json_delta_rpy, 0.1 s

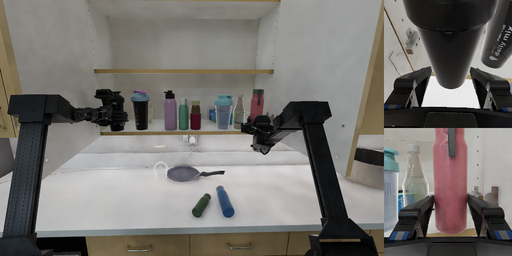R 670 -371 421, 88 -23 41, -26 -97 0, 56. L 689 312 407, 94 3 -33, 3 -100 1, 68. Camera -286 13 627, 96 -7 -25, -7 -100 0

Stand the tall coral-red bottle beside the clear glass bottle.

{"right": {"position": {"x": 9.5, "y": -2.6, "z": -0.1}, "grip": 0.58}, "left": {"position": {"x": 10.8, "y": -0.2, "z": -0.2}, "grip": 0.69}}
